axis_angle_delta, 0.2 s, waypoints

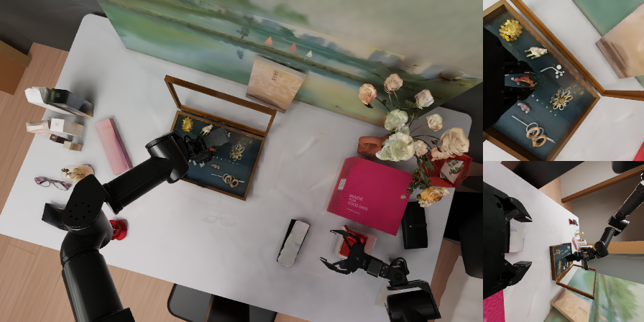R 301 -182 179, 0 92 -39, 100 -2 -7, 85. L 461 293 46, 24 -22 -95, -70 -72 -1, 27. Camera 393 138 1171, 6 3 -100, 36 -93 0

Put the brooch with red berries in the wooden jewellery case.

right position: 0.0 0.1 0.0; rotation: -0.45 0.18 0.88 0.2; gripper: 8.6
left position: -0.4 -0.1 -1.0; rotation: -0.02 0.93 0.36 1.1; gripper: 4.2
